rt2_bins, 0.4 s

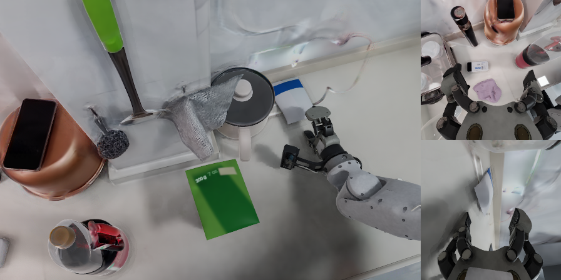R 550 -384 50, 96 1 -29, 29 -5 96, 89. L 355 446 303, 74 -30 -60, -38 -93 -1, 121. Camera 234 -10 866, 38 -11 -92, -28 -96 0

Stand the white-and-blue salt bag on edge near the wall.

0 144 128 128 128 128 128 66 128 128 128 128 128 128 0
